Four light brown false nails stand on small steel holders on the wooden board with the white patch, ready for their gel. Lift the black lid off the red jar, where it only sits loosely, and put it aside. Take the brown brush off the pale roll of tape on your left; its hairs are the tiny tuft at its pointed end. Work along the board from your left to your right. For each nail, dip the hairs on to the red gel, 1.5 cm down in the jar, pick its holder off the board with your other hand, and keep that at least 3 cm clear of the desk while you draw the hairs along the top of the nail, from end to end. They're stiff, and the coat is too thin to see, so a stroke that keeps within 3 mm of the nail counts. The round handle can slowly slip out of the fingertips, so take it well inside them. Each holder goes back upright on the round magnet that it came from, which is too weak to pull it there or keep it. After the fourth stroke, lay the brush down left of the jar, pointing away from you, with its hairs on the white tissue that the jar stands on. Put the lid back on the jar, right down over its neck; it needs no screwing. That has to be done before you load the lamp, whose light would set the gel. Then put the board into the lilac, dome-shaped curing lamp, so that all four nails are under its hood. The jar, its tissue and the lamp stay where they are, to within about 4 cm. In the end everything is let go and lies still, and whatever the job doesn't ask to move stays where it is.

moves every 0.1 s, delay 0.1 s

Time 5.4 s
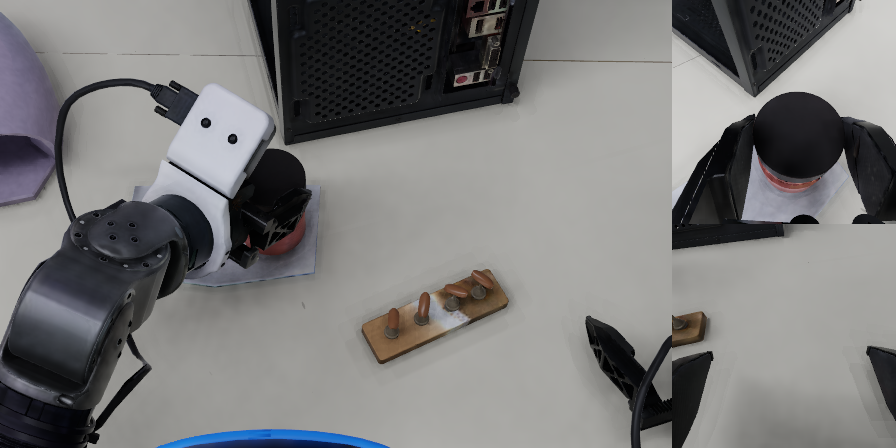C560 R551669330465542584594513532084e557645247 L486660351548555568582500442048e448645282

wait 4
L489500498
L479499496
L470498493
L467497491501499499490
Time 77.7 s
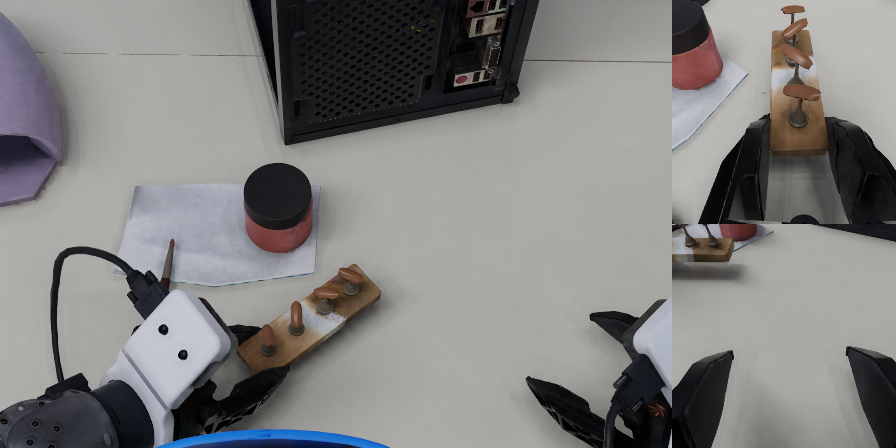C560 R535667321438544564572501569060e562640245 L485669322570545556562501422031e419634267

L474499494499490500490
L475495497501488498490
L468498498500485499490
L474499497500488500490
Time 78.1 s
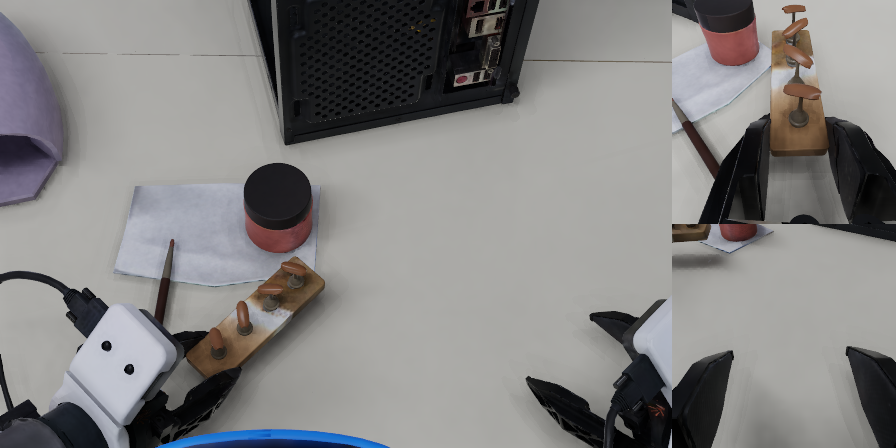C560 R535667321438544564572501569060e562640245 L475669321561545565573500431031e416631261

L475498499500487500490e496496484
L470500500500483500490
L461501502500478500490
L462501503501478501490
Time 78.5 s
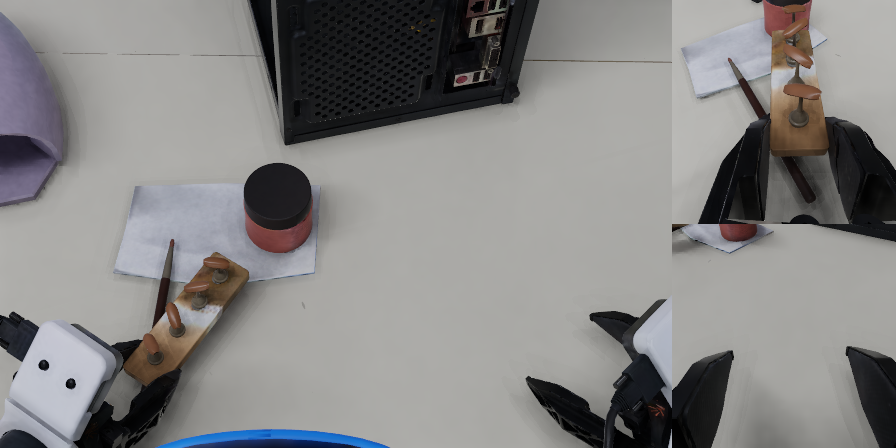C560 R535667321438544564572501569060e562640245 L465669320548545575584500446031e414629255

L464501504501478500490
L464503503500479501490
L465504503499478501490
L465506503499478501490
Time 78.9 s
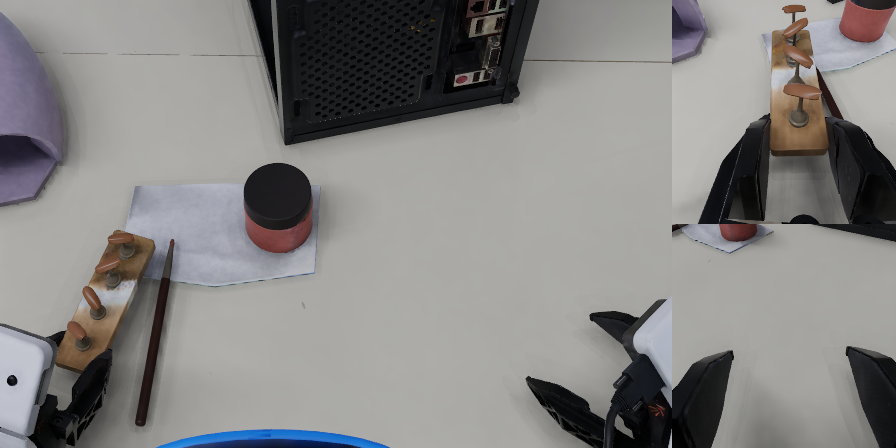C560 R535667321438544564572501569060e562640245 L453668323527543586595500470031e413628251

L464507503499478501490
L465507502498479501490
L475506499498485501490
L479506499498487501490
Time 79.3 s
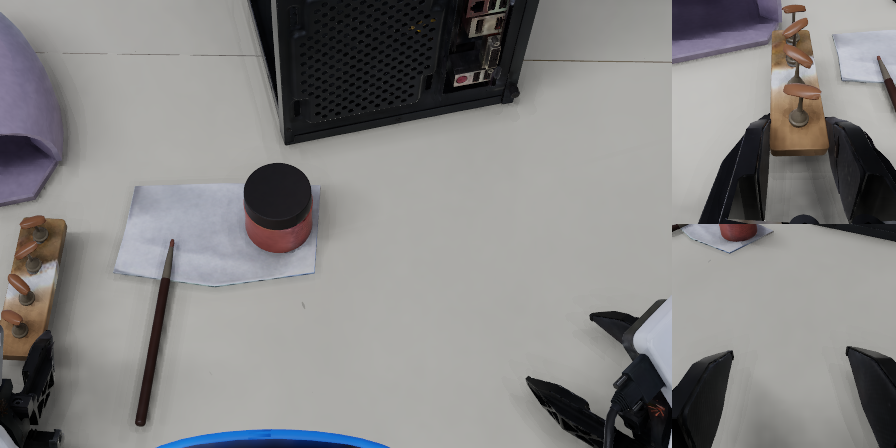C560 R535667321438544564572501569060e562640245 L442668325505543590600500495031e414630250

L480507498498488501490
L480507499498488501490
L482506499498490501490
L488505498499494501490
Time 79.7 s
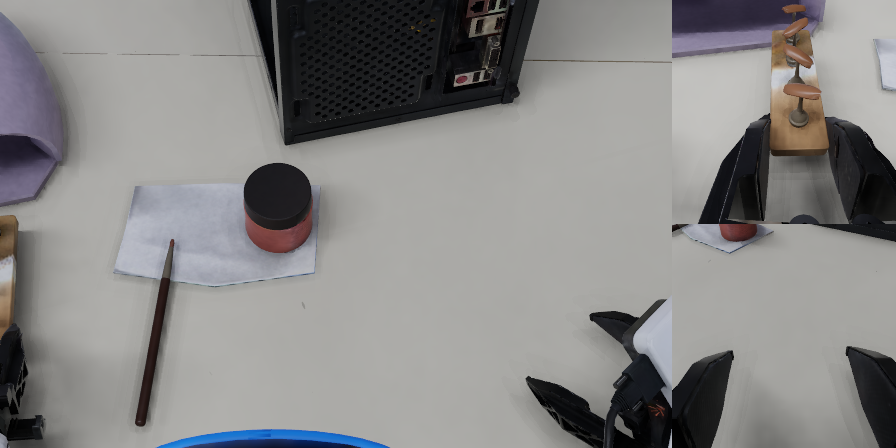C560 R535667321438544564572501569060e562640245 L437669326493543590600499508031e415631250

L490505498499495502490
L490505498499494502490
L488505498498494502490
L488505498498494502490
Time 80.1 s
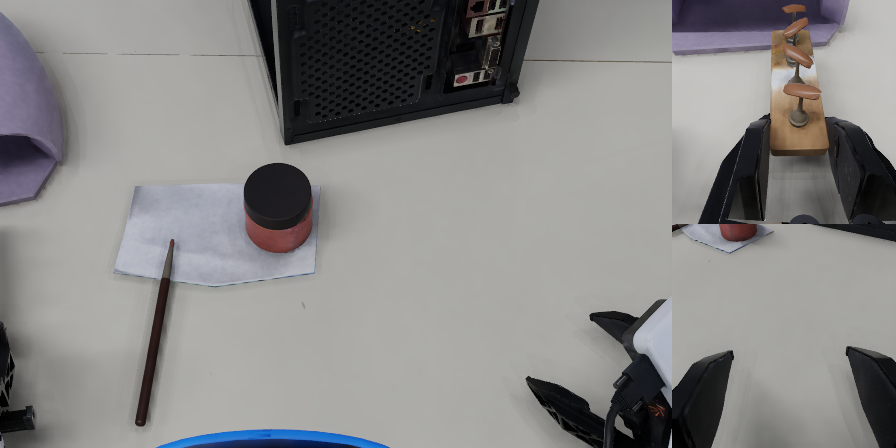C560 R535667321438544564572501569060e562640245 L434669326487543589599499515031e415632250

L488505497498494501490
L491505497498496501490
L495505497498498501490
L497505496
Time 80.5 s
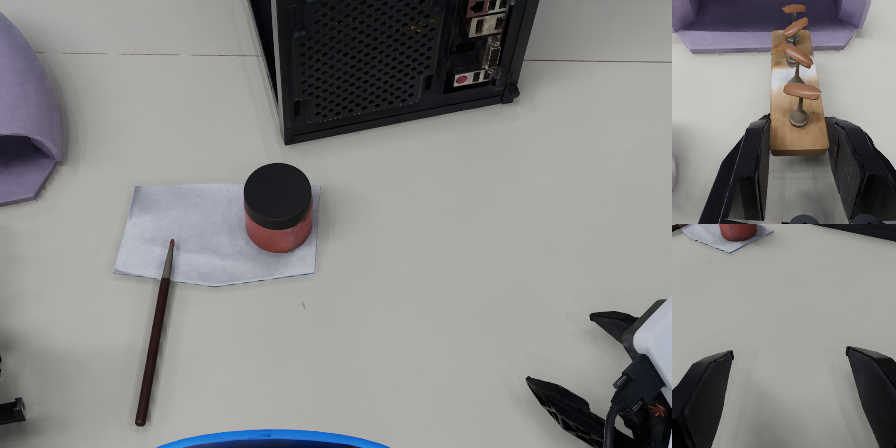C560 R535667321438544564572501569060e562640245 L431669327482543588598499520031e416632250

L497505497
L497505497
L497505497
L498504497
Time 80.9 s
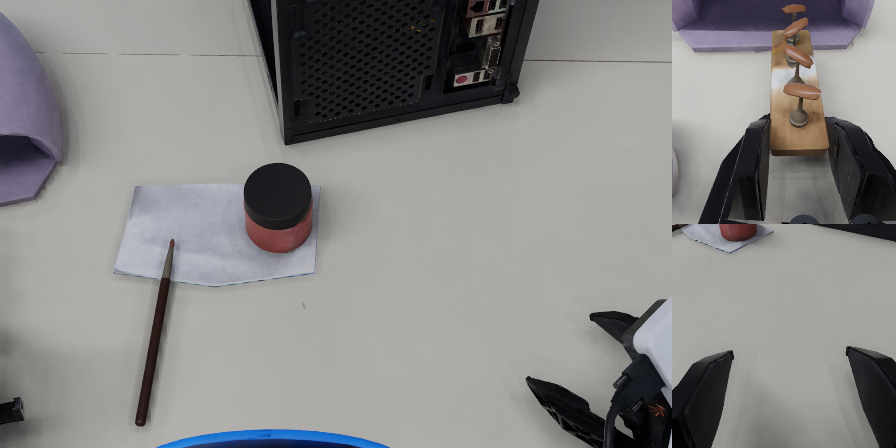C560 R535667321438544564572501569060e562640245 L431670327481544588598499521031e416632250

L499503497
L500502498
hold
hold
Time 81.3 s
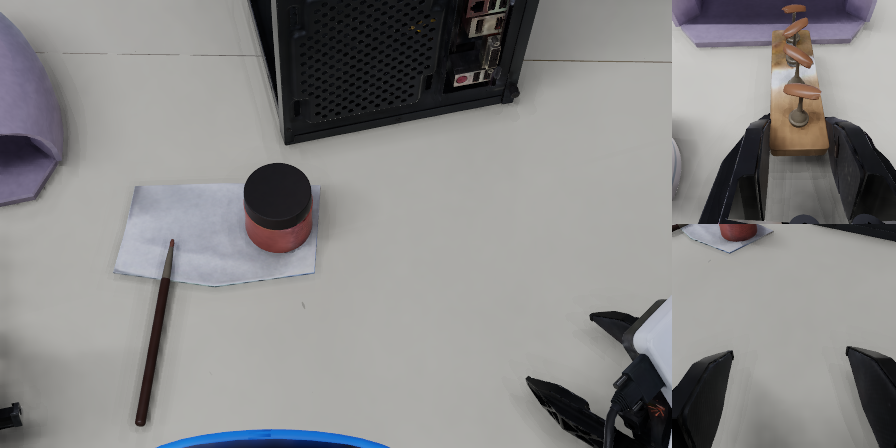C560 R535667321438544564572501569060e562640245 L430670326481544588598500521031e416632250

hold
hold
L496501510
L492502521500499500490
L489503531
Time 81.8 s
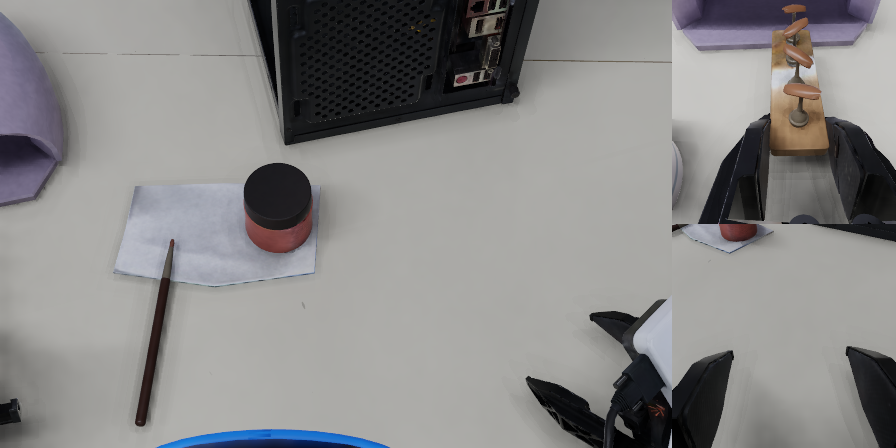C560 R535667321438544564572501569060e562640245 L430670328480544588598501522031e416633251

L487505534
L485506534499498500490
L485506534
L485505534
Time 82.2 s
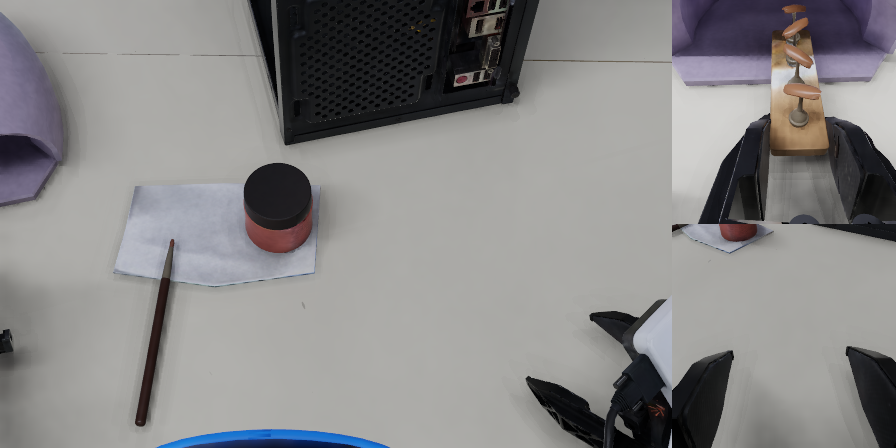C560 R535667321438544564572501569060e562640245 L426671341479543588597501523031e419636260

L486504533
L486503532
L486501533
L487501531
